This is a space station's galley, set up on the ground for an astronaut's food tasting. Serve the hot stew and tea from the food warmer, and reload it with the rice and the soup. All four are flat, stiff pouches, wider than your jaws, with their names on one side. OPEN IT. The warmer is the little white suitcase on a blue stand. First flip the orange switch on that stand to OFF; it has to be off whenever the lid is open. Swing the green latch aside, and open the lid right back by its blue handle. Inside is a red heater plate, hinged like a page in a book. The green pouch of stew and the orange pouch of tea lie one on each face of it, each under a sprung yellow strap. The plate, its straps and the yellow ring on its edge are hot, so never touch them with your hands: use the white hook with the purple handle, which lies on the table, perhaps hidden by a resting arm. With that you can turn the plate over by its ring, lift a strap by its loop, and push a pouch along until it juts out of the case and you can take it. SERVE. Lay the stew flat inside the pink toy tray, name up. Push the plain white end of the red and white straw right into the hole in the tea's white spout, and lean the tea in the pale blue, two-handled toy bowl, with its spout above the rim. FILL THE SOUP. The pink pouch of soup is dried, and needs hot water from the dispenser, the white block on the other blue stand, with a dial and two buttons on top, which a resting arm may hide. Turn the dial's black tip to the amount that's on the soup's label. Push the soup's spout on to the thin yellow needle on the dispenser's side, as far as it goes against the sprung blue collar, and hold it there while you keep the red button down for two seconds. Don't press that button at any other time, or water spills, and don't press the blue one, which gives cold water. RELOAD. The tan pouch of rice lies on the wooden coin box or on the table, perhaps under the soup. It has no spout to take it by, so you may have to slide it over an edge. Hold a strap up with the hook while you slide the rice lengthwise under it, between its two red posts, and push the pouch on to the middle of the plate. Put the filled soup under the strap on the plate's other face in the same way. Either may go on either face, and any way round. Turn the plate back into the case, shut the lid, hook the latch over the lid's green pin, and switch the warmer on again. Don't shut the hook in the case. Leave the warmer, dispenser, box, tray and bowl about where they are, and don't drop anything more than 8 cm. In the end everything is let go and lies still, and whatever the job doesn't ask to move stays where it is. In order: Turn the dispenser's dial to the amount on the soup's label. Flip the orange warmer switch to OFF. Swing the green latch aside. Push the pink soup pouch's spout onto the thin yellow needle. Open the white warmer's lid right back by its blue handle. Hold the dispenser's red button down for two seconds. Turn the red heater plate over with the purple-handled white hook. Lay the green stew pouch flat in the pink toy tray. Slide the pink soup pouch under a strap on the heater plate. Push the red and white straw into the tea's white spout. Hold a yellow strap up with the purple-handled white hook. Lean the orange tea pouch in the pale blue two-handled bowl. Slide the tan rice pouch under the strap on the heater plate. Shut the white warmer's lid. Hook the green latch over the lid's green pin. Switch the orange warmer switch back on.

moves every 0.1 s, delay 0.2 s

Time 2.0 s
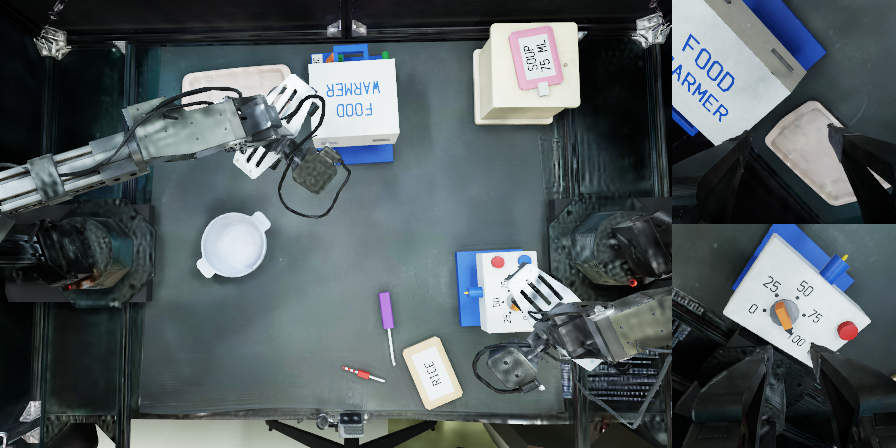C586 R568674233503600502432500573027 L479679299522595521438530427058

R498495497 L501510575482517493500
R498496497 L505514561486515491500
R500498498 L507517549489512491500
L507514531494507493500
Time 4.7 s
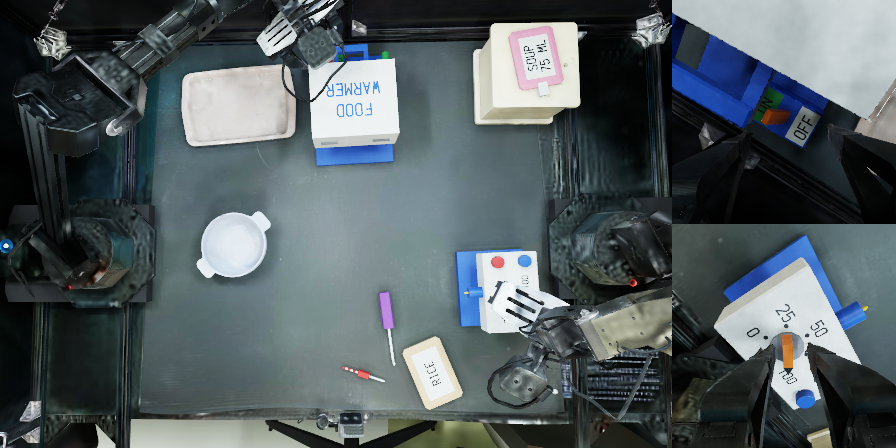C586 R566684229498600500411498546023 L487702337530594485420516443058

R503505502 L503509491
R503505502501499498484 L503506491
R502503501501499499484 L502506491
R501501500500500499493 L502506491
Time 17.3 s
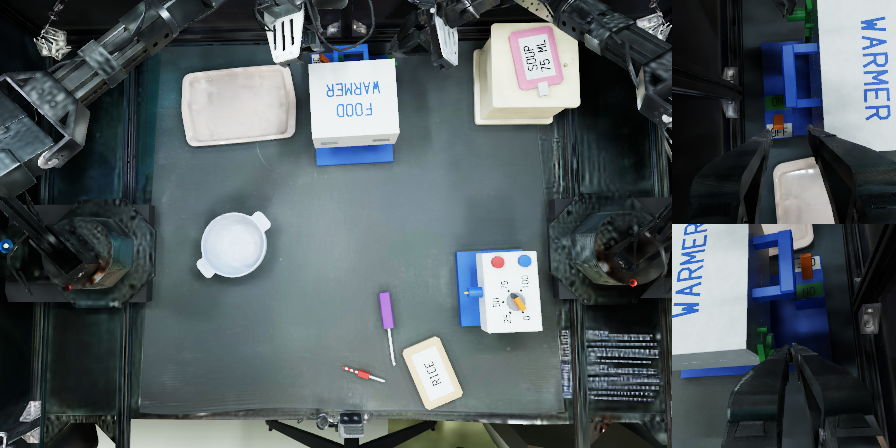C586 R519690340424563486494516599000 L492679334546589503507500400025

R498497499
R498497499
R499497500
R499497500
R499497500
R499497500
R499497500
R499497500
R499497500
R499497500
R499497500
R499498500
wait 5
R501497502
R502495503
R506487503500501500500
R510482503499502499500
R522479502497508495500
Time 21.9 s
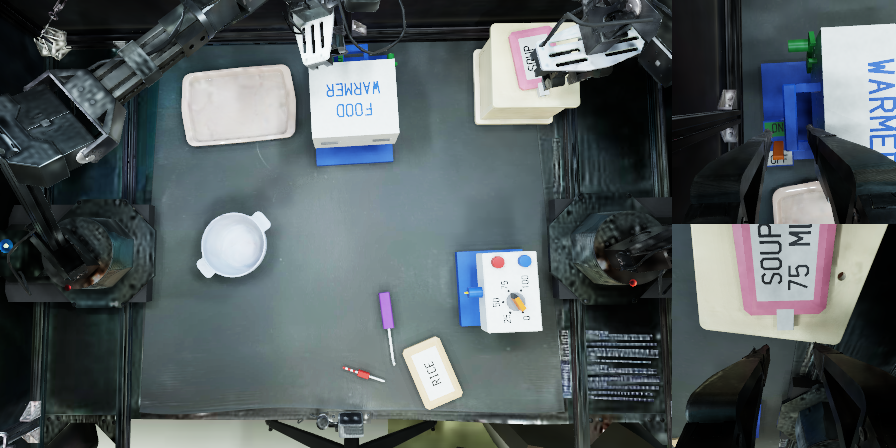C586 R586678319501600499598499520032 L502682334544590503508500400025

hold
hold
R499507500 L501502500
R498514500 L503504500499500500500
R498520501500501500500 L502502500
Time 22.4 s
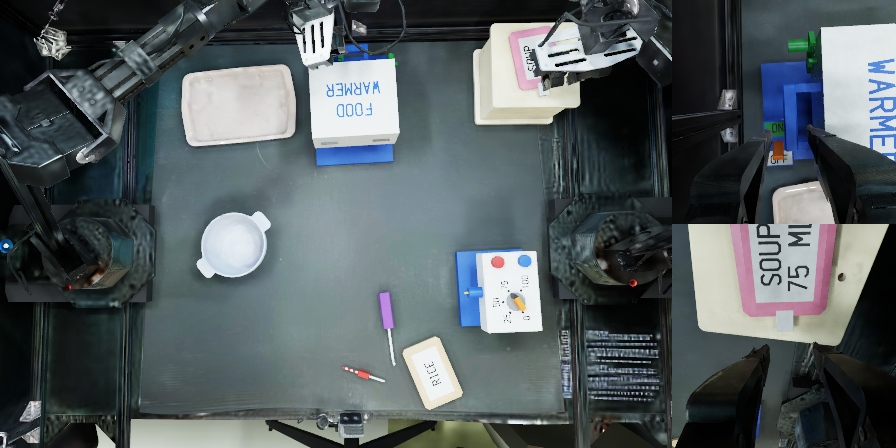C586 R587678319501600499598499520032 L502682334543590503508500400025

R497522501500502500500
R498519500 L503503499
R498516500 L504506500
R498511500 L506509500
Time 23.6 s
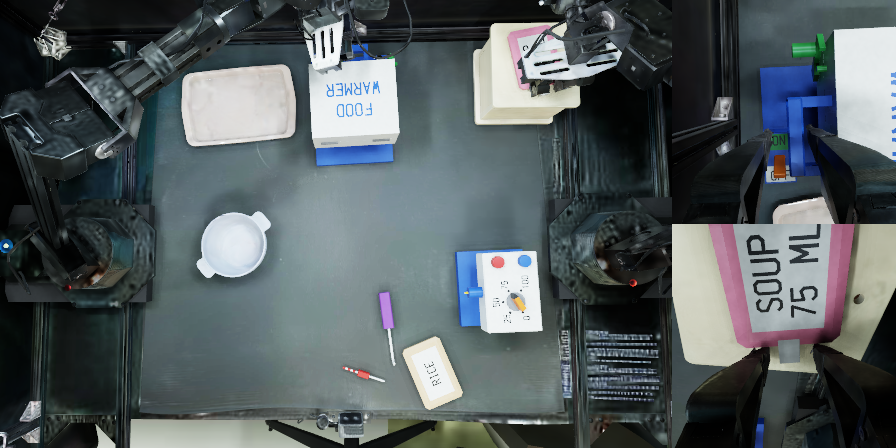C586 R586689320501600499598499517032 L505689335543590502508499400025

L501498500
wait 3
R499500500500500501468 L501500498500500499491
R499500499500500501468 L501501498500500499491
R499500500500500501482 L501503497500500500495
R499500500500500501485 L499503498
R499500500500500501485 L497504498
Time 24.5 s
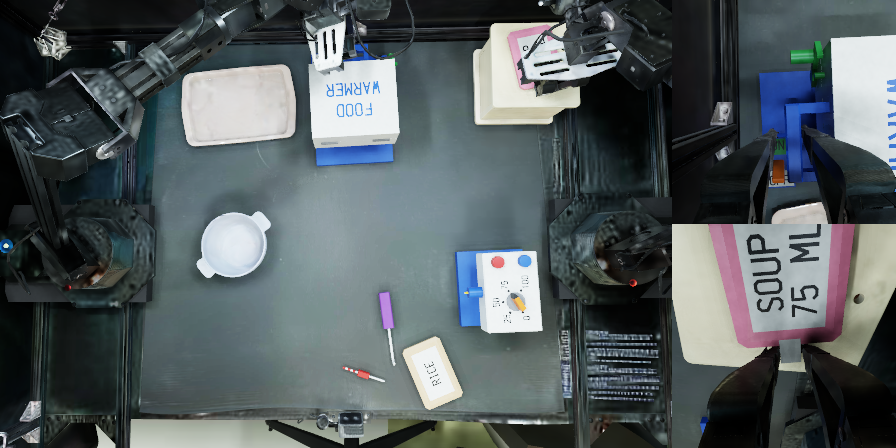C586 R586689320501600499598499518016 L507688335545589502508499400017

R500500500500500500485 L497504498
L497503498500500501492
L497503498500500501492
L496502499
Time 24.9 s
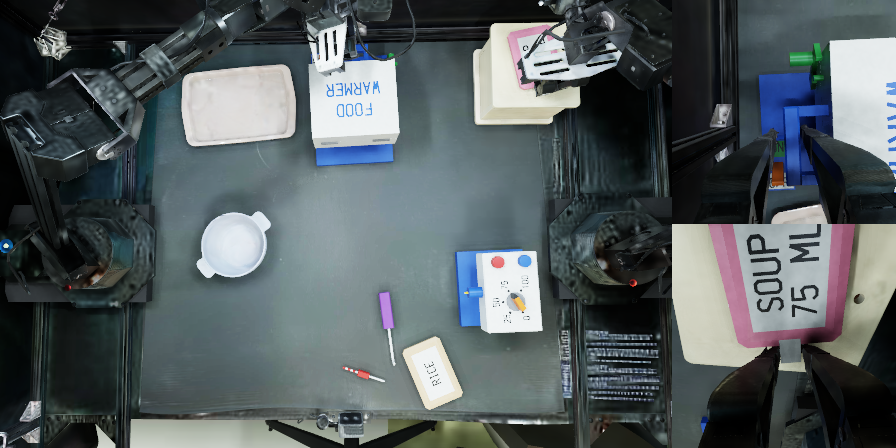C586 R586689320501600499598499518016 L507689334545589503508499400015

L496502500
L496502500
L496501499
L497500500
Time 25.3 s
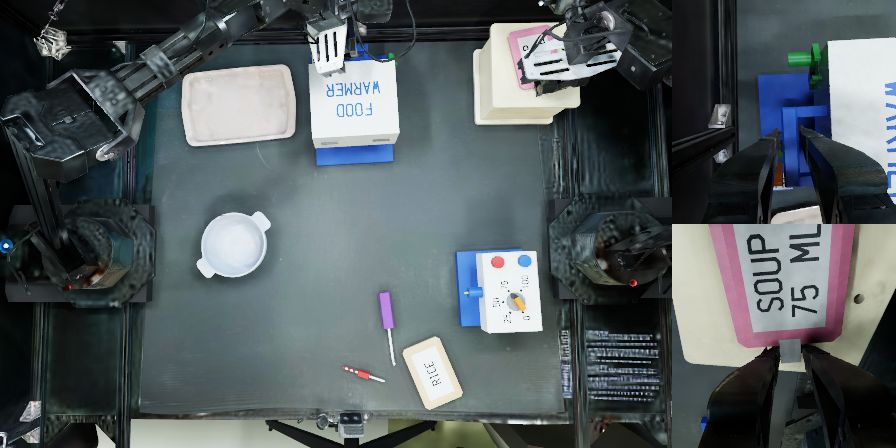C586 R586689320501600499598499518016 L507689334545589503508499400011

L498501500
R500496500 L498501499
R500492500 L498501499
R499483500 L498495498
R500476502 L499489497501500501500
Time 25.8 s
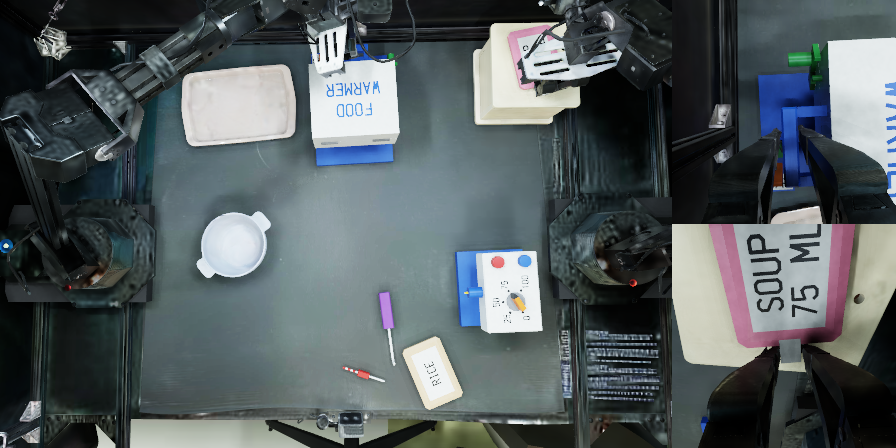C586 R586689320501600499598499518016 L507689334545589503508500400011

R500474505 L500474492504501501500
R500477505 L501461489506501500500
R500483505 L504450482508501498500
R500488505 L506446475509501498500
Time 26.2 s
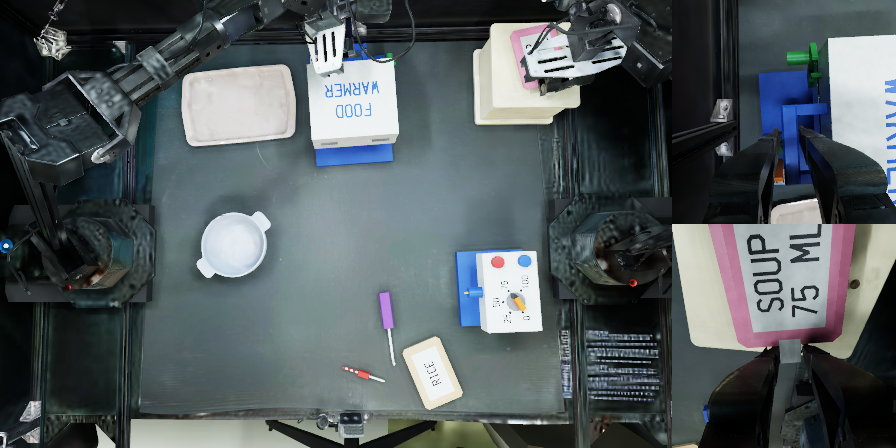C586 R586684319502600497598499518016 L506686334543590505508502400010

R500491505 L507448466509502498500
R500491505 L508452460509502498500
R500491505 L508458454510502498500
R500492505 L508464450510503498500
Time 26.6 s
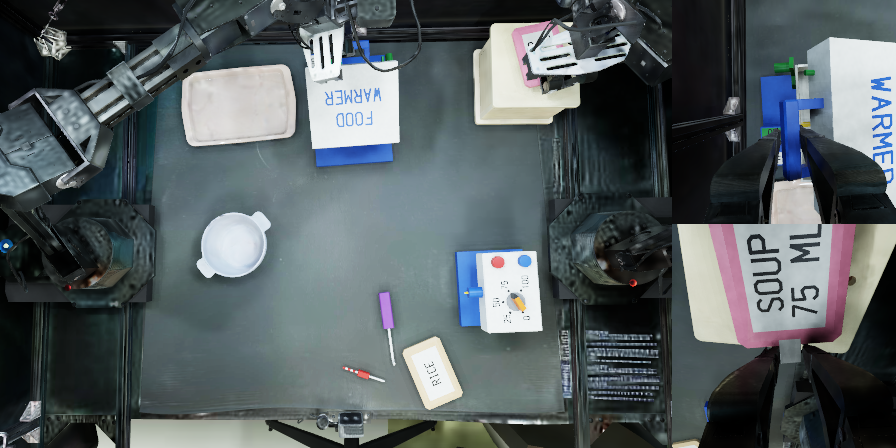C586 R586682319502600497598499518016 L505671326542589514509512401010

R501494504 L509472446511503499500
R501496503 L509477445511502499500
R501498501 L509485443511503499500
L509493442511503499500
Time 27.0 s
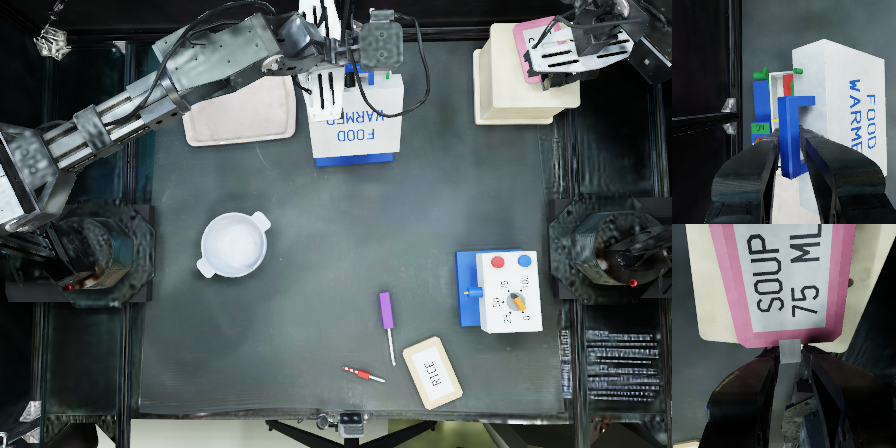C586 R586681320501600498598499518016 L506660311542587525509524403009

L509500442511503499500
L508506443512503500500
L507512446513502500500
L507516450513502499500
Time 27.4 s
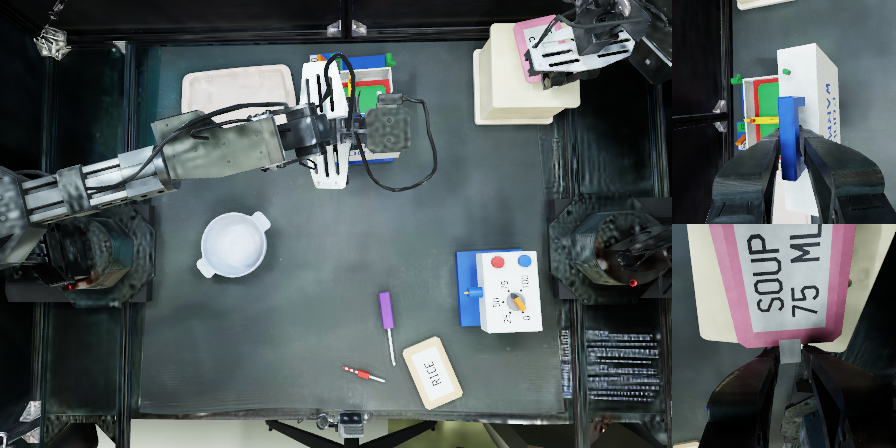C586 R586680320501600499598499518016 L507658291542584536509536407008

L507522454513502499500
L507526458514503500500
L506535462514503501500
L507542464513503501500
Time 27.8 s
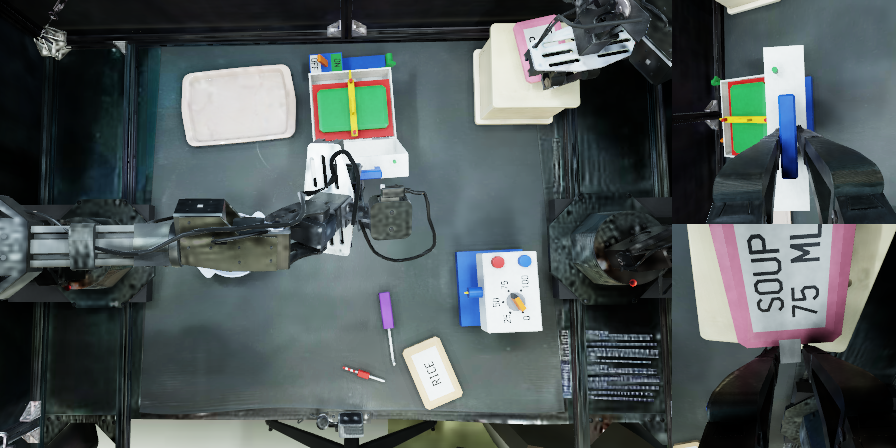C586 R586680320501600499598499518016 L508665274541578548509549413008

L506547470513502501500
L505549476513502502500
L504546484512502502500
L504544488511502502500
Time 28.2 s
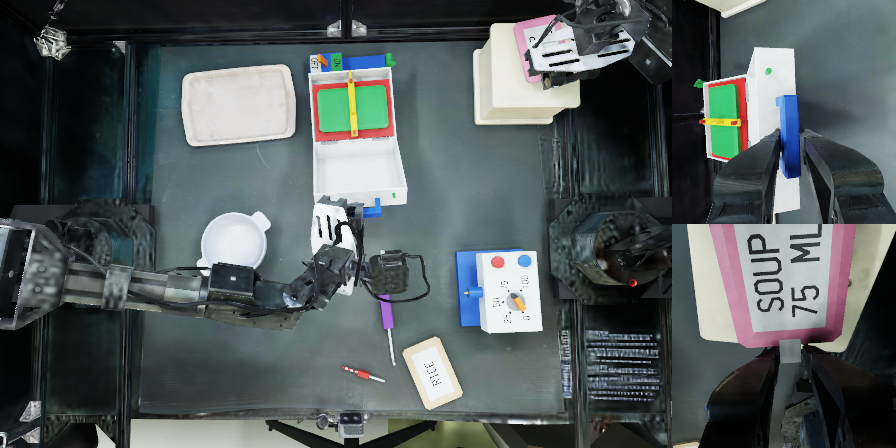C586 R586680320501600499598499518016 L509679263541570559509561421008

L504539494509502501500
L503535497508502501500
L503530500507501501500
L503528501506501501500
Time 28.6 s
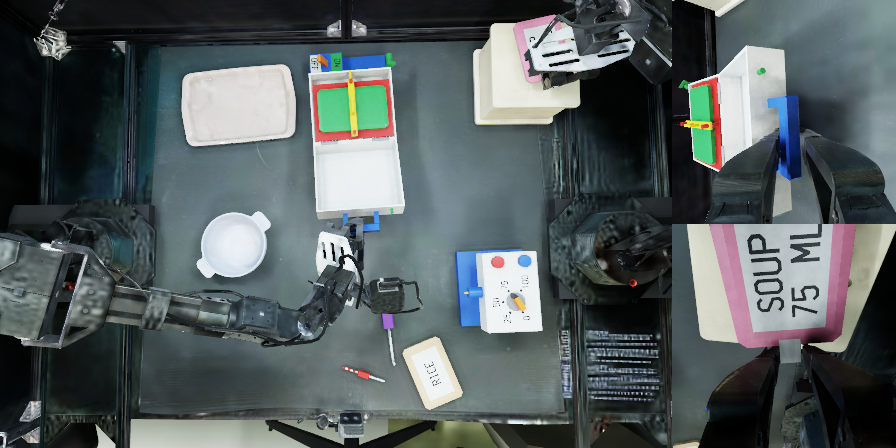C586 R586680320501600499598499518016 L509693259541563566507570429008

L503522500504501501500
L503517501503501501500
L503512500
L503508500
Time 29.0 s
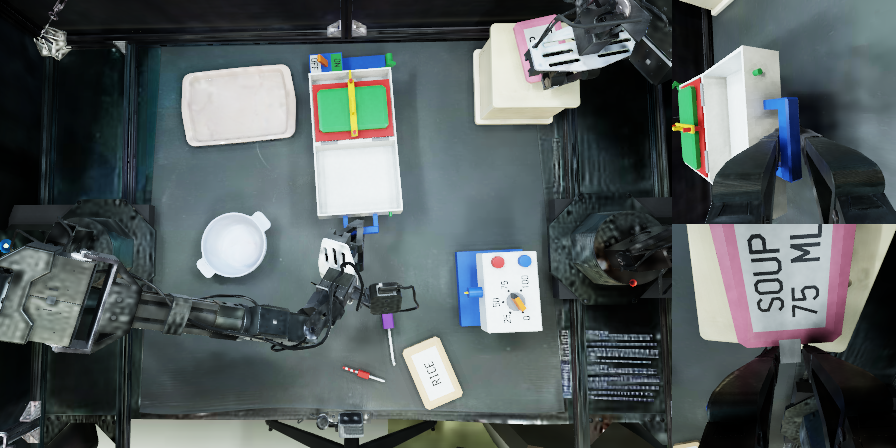C586 R586680320501600499598499518016 L509700259541559570506574433008

L502505500
L502505500
L502505500
L502505500
L503504500
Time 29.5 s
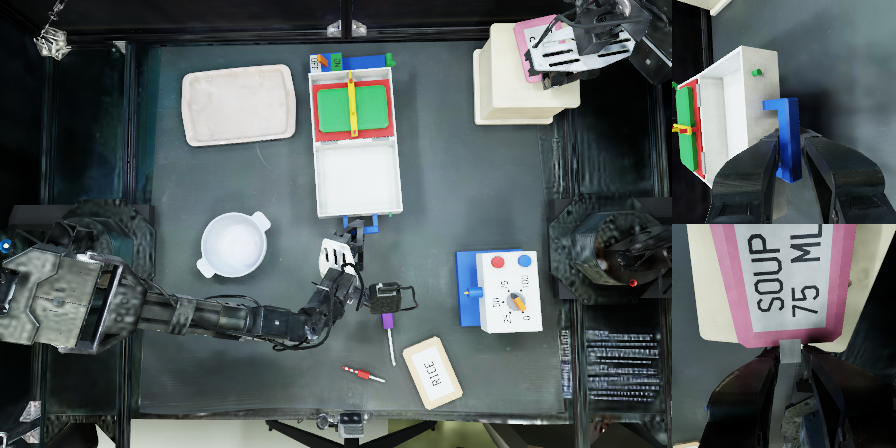C586 R586680320501600499598499518016 L509702260541559570506575434008

L502502500
hold
hold
hold
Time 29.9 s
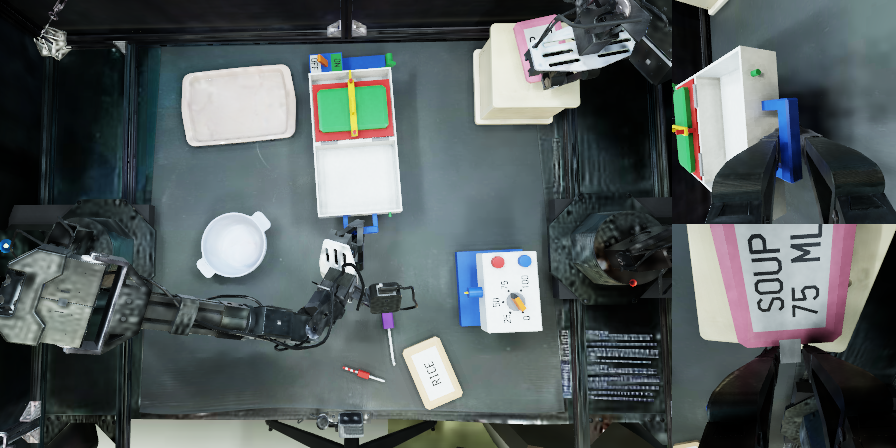C586 R586680320501600499598499518016 L509703260540558570505575435008

hold
L502499499
hold
hold
L502499499
L502499499
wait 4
L500500500500500500512
L499500500500500500512
R494498496501497500490 L497501501500500501508
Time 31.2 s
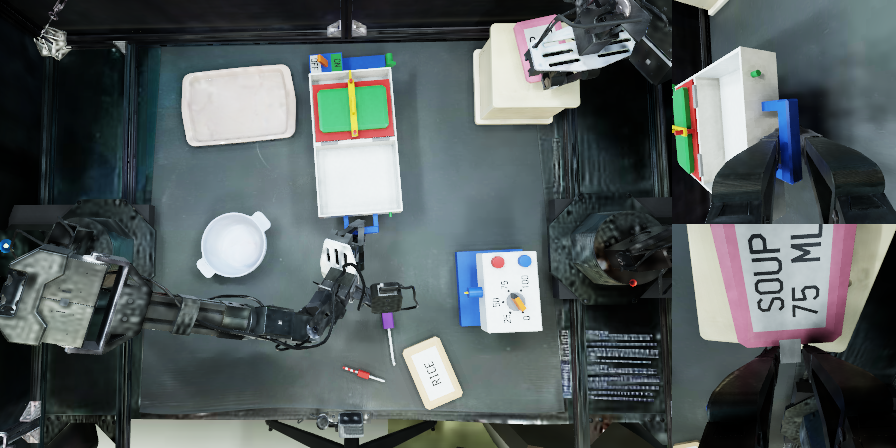C586 R586680320501600499598499518016 L510703260541558570506575434010

R487496493502494499490 L497501501
R473492483504487498490 L496499499
R460490474505482497490 L494497496
R451490464506476496490 L489491489
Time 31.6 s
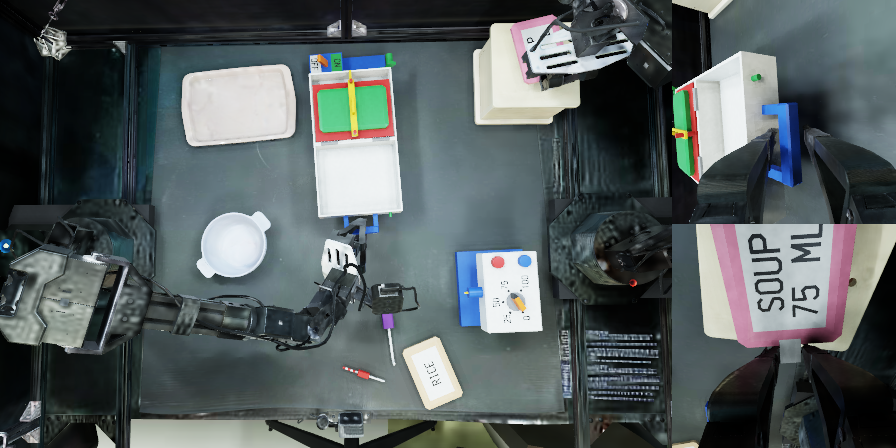C586 R583679319502600501598498522016 L511703259541558570506575434020

R447492457506473494490 L486484483
R448494451506472494490 L479477483494502502500
R450496448507472494490 L473473487489504503500
R455499444507473494490 L468472498480509503500
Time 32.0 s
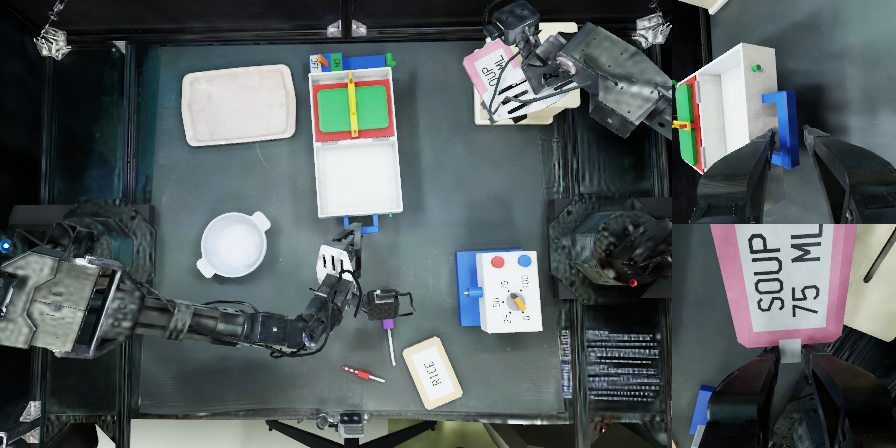C586 R567677306506599508587491548016 L507700256540559570504575434020

R458501441507472494490 L465474506474512503500
R464506438507472493490 L466473515471515497500
R468509436508472492490 L468473518471516490500
R474511434509473492490 L476477517475516483500
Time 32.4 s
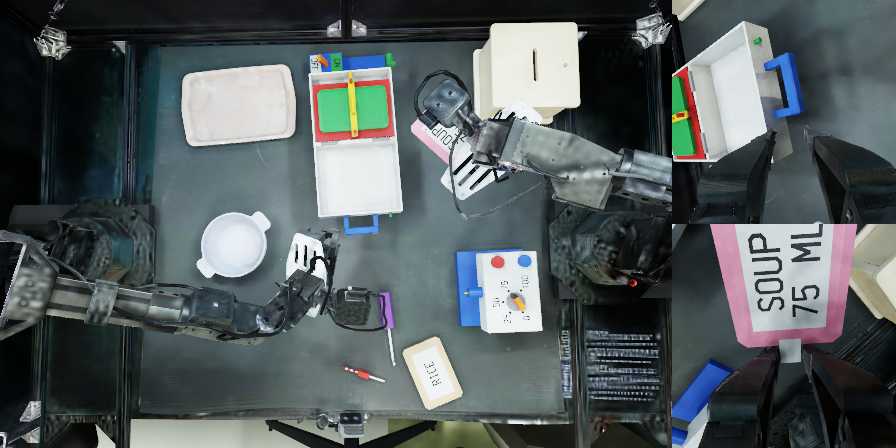C586 R551676286508598519565481573016 L497690253546575547491557419020

R478513433509473493490 L484480517479513478500
R485516432510473493490 L499485516486507477480
R490518431510473493490 L511487516491500478480
R496521435511475494490 L523495506494500484492
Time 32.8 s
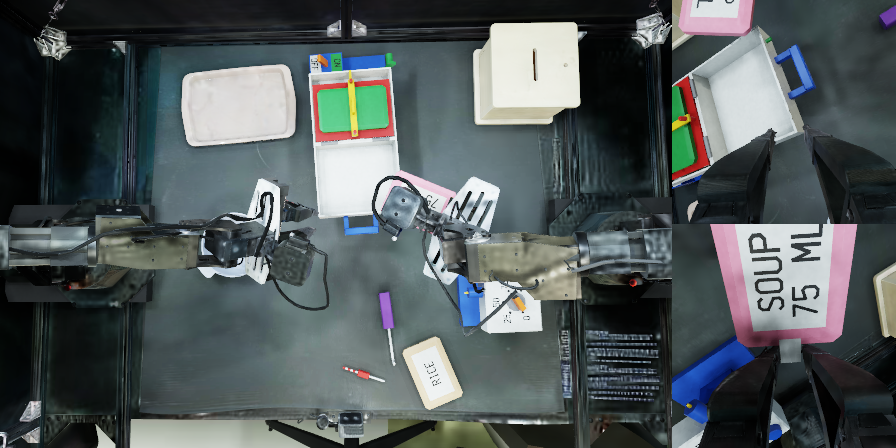C586 R542680263507595531535468588016 L488680259567572516480538410014

R500523441511477494490 L530499498495501488500
R505522456509482495490 L534504494494502492500
R508521467507487497490 L537502493494502492500
R508516484505493498490 L539501491493504493500
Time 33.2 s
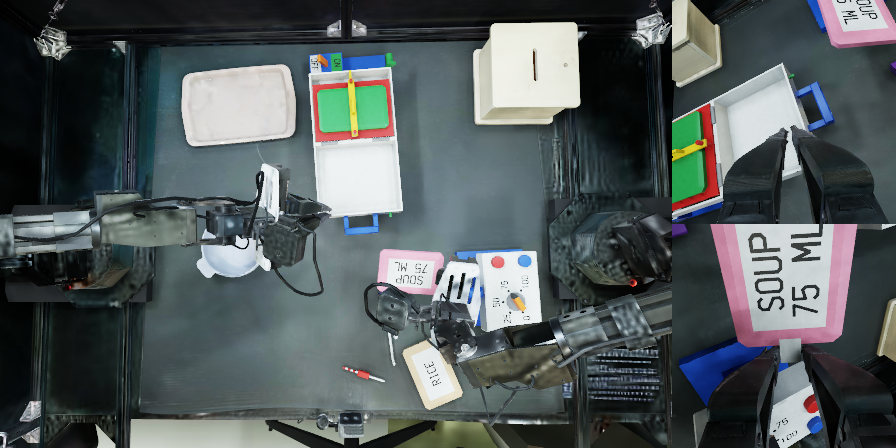C586 R541687241503590544505456590016 L496676261580559510486535407000

R508513494503497498490 L540501490492506493500
R507508501 L543500489492508492500
R505505502 L545501491492509493500
R504504502 L546502490490510494500
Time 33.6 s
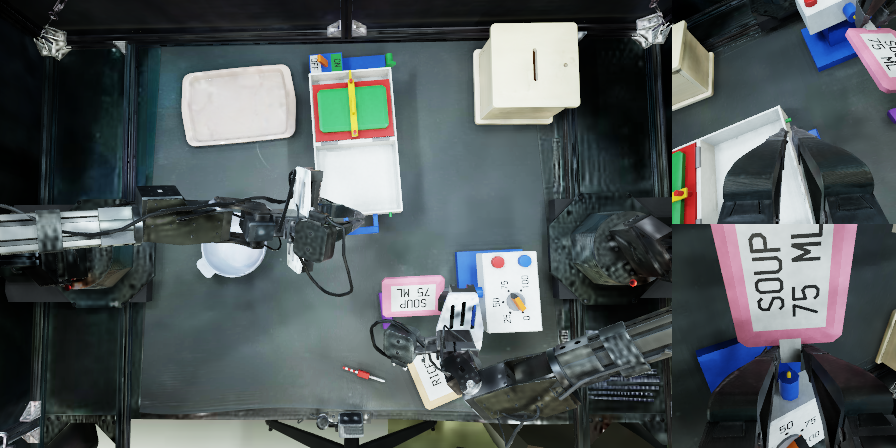C586 R542691234500588547497453588016 L509675258586552502486526404000

R504504501 L545501490489510494500
R504504502 L543502491489511495500
R504504502 L543501491489511496500
R502503501 L541500492490511497500
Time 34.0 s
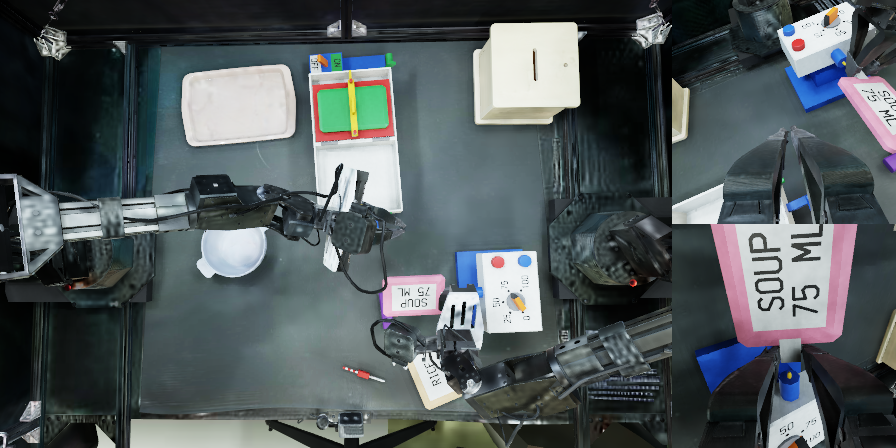C586 R543691234500588547497453588016 L524675254589544486477515404000

L540499492491511498500
L536500493493511499500
L535499495494511499500
L530497496495510499500
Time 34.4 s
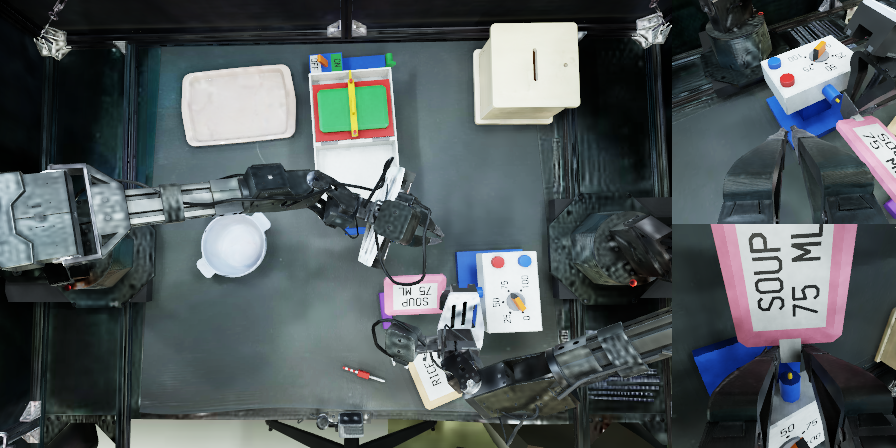C586 R543692235501588548496452587016 L538675251586539468464504407000

L526496498496508499500
L519496498497506499500
L514495500498504498500
L508496501
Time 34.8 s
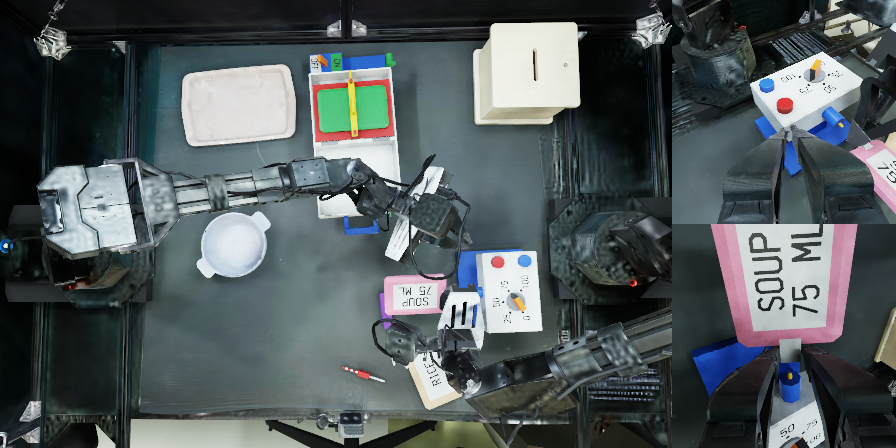C586 R543692235501587549496452587016 L547676249582537456453499412000

L504495503
L502495504
L502494504
L502494504
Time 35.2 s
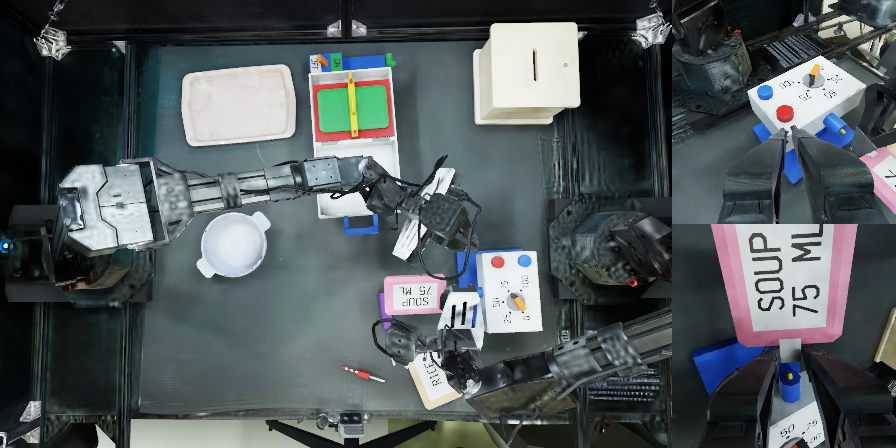C586 R543692235501587549496452587016 L550676248580537453450499413000

L502494505
L501495503
L501497502
L500497500
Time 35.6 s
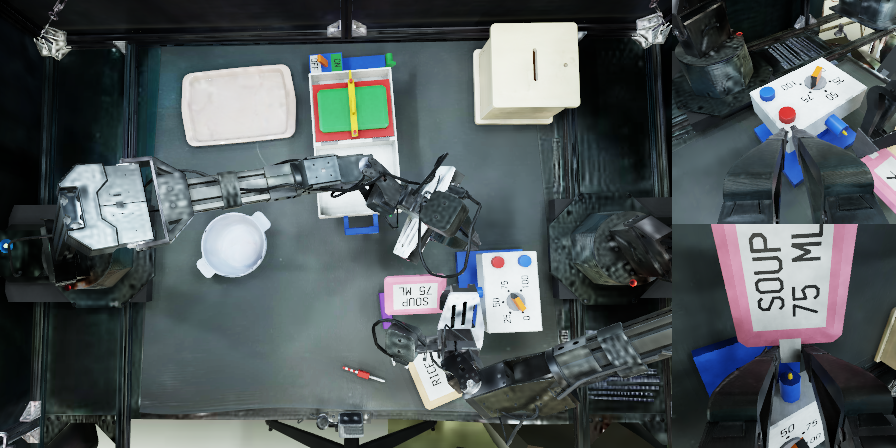C586 R543692235501587549496452587016 L550675249581536454451498413000

hold
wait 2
R506500500499500502490 L508503494500500501500
R512499500499500503490 L516507489
R510498499499500503490 L522513481500501503500
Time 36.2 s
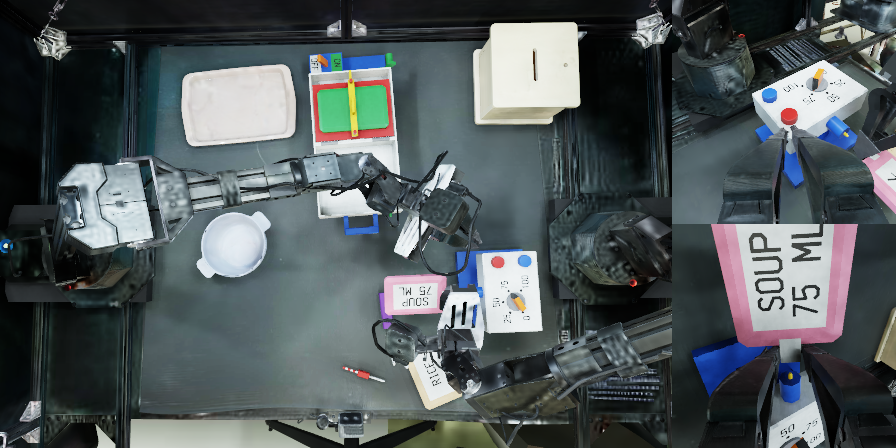C586 R544692235501587549496451587016 L550674249581535454451498413000

R505498500 L524515475500502503500
R501498501 L520513475
R501498501 L516511479
R502497501 L509506486
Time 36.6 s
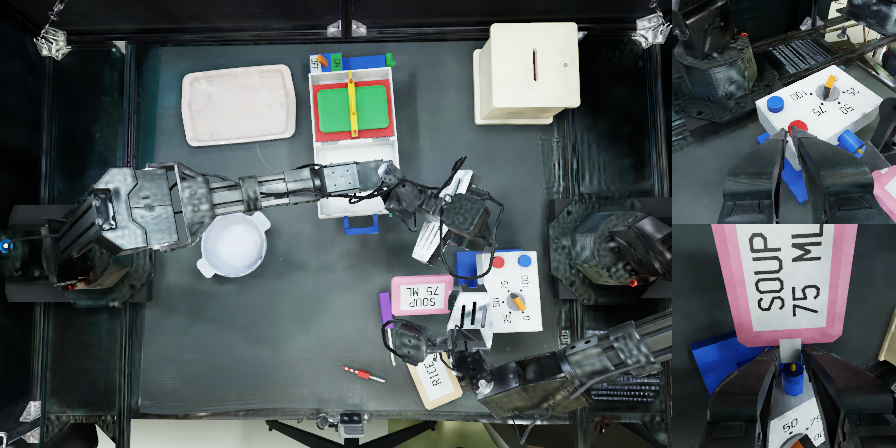C586 R546693235499588548497452588016 L558677246581537454452495412000

R505497501 L504504492
R508498500 L502501493
R509499500 L501502494
R510499499 L501502494
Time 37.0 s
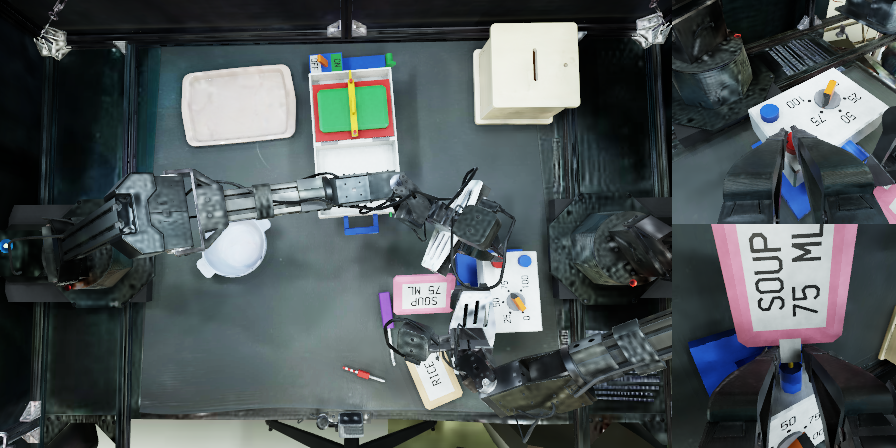C586 R548692235499588548497452588016 L561679244580537453451496413000

R511499501 L500502493
R512500500 L500500494
R511500500 L500500497
R508499500
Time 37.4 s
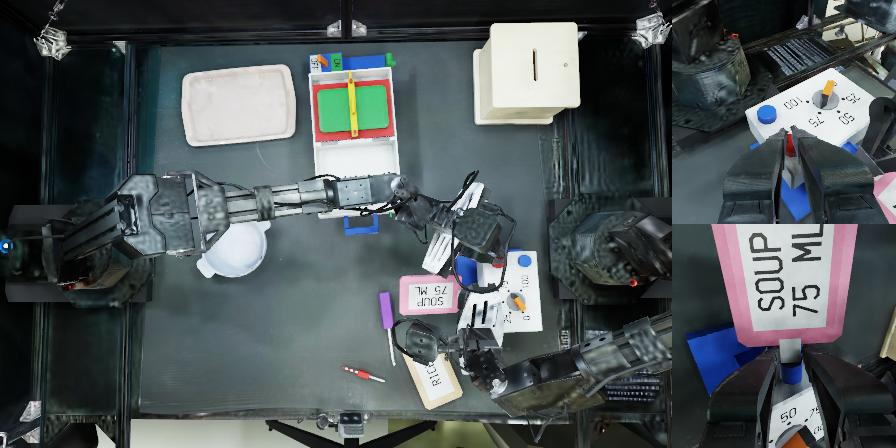C586 R550692235498588548497452588016 L561679242580537453451496413000

R506500500
R504500501
R504500501
R503500501
